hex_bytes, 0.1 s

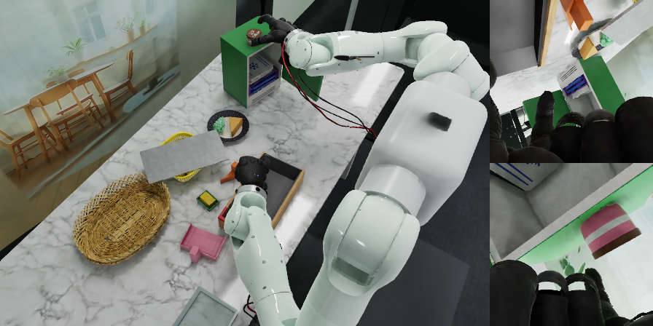R 49 807 1052, -87 45 21, -21 5 -98, 89, tips -38 -86 202, -26 -202 194, -9 -130 105, 7 -131 92, 23 -123 99. L 35 957 625, 11 90 42, -12 -41 91, 58, tips -43 109 208, -43 184 193, -21 130 100, -12 126 86, 11 123 92. Camera 1079, 0 82 57, 100 0 0

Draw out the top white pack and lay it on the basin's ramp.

84987977B8008008000518008008008008008008008008008008008008008008008008008008008008005FA800800800800800800800800800800800800800800800
